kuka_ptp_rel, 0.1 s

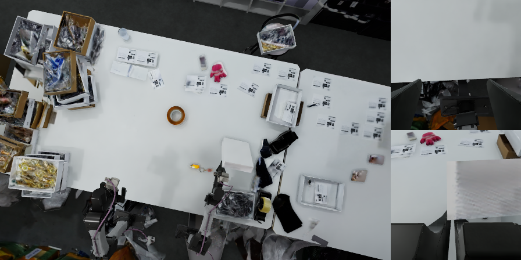R joints -10 109 67 39 -9 1, 564 -298 199, 100 -1 -6, -1 -100 -3, 4. L joints 11 86 111 -87 6 10, 280 272 307, 48 -2 -88, -2 -100 1, 87. Camera 658 -103 1503, 5 2 -100, 23 -97 0

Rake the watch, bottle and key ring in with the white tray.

R: PTP_REL {A1 -0.40, A2 -2.87, A3 -3.38, A4 0.53, A5 -0.41, A6 -0.03}
R: GRIP(0.0)
